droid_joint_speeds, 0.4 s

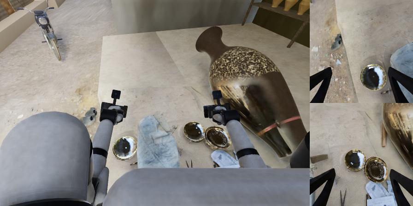R joints 5 13 1 -97 0 39 0, 599 -281 592, 76 -13 -64, -1 -98 20, 89. L joints 5 15 1 -98 -1 40 1, 597 292 597, 76 16 -64, 0 -97 -24, 89. Torso joints 480. Base. Camera 62 61 1203, 69 0 -72, 0 -100 0

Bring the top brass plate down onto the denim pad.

[0.00, 0.00, 0.00, 0.00, 0.00, 0.00, 0.00, 0.01, 0.00, 0.00, 0.00, 0.00, 0.00, 0.00, 0.00, 0.01, 0.000, 0.045, -0.015, 0.020]
